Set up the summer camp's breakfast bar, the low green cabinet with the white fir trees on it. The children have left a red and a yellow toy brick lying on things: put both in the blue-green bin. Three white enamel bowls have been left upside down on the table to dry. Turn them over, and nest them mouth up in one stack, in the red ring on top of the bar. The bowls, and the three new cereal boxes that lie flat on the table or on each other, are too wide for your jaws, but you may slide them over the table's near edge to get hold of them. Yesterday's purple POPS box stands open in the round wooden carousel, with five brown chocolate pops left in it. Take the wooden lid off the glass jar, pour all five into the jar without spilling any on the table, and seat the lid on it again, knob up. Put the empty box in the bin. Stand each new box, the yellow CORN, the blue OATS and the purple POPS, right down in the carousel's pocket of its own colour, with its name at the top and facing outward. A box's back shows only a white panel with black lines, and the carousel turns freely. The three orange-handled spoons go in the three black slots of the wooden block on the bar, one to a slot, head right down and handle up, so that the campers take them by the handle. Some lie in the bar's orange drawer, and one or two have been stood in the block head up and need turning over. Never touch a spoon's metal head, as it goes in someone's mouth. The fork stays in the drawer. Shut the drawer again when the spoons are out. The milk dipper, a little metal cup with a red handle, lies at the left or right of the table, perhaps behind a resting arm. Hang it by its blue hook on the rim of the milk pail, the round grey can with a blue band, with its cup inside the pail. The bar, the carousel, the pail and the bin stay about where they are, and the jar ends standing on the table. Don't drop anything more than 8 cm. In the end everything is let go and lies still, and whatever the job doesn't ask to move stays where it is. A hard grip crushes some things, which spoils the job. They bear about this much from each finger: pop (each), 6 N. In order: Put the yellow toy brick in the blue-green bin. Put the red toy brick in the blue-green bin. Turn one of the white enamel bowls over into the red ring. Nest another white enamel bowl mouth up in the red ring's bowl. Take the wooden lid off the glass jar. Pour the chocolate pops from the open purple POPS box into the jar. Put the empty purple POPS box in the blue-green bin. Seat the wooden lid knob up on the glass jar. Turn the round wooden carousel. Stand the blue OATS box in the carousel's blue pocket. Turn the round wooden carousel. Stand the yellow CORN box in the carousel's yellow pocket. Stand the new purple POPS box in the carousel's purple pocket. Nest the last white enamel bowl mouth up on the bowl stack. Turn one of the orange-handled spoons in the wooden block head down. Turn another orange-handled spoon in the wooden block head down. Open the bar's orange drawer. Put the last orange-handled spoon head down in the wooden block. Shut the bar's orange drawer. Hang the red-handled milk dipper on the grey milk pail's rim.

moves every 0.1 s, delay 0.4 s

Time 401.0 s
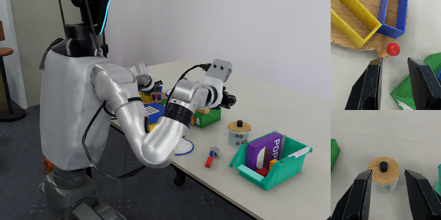C524 R544589475558537572577502437030e497593413 L490617558526564572590456507023e444608508

L506523520494498503500
L504525522494498503500
L502518514495498502500
L499510507497499501500e504498500
L498503502
L498501502
L491499499502504503500
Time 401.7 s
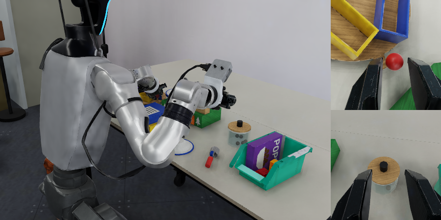C524 R544589475558537572577502437030e497593413 L493624565523569569591459510023e446607510

L484499494503509505500
L478499491504514507500
L477498490504517507500
L475498494505517508500
L475498497505517507500
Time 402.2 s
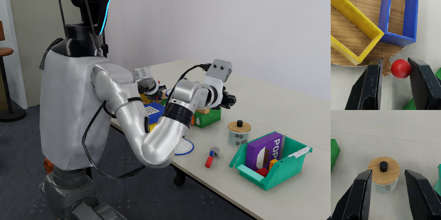C524 R544589475558537572577502437030e497593413 L490625565523569568592462507023e443607511

L476499501504517507500e474502505
L475499505504516507500e474500507
L474500509505516507500
L473500512505516507500
L478500514504515506500
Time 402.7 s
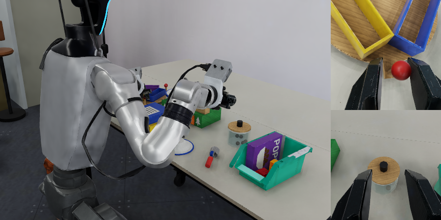C524 R544589475558537572577502437030e497593413 L480625563532567567595474481023e431610513

L482500515504513506500
L488502510502507504500
L490503507
L493503504
L492502504
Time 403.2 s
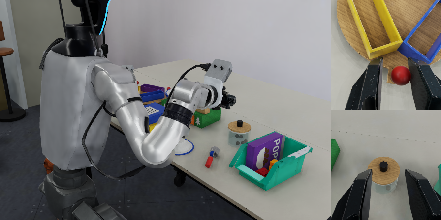C524 R544589475558537572577502437030e497593413 L471624567542565563589486456023e420608517

L492501504
L492501504
L495501503
L496501502
L498501501
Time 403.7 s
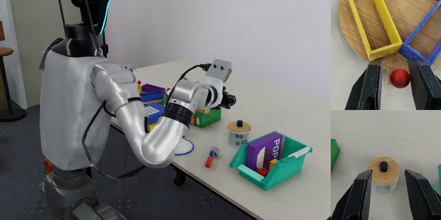C524 R544589475558537572577502437030e497593413 L470624568543566562587488453023e417606519

hold
hold
hold
L495491492
L489483484
